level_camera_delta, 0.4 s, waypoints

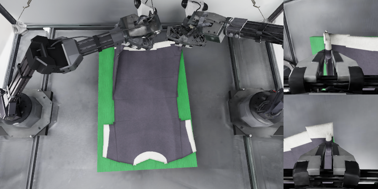R 163 695 428, 0 98 22, 98 4 -18, 11. L -72 670 417, -53 83 19, 84 54 -5, 11. Camera 799, 0 96 29, 100 0 0

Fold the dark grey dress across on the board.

R500500500500500500489 L500500500500500500530
